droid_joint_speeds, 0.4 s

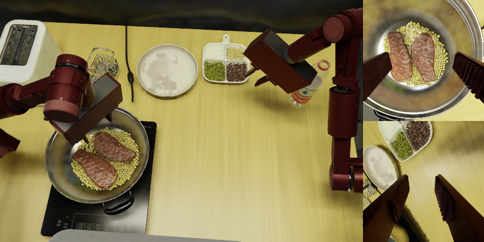R joints 156 -78 -104 -81 44 119 58, 563 -195 167, 19 33 -93, -47 -80 -38, 31. L joints 14 75 -29 -112 -78 125 -142, 375 218 178, 3 12 -99, 80 -59 -5, 75. Camera 87 -21 903, 41 3 -91, 7 -100 0

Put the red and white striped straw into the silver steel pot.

[0.00, 0.00, 0.00, 0.00, 0.00, 0.00, 0.00, 0.67, -0.39, -0.23, -0.05, 0.80, -0.29, -0.26, 2.43, 0.20]
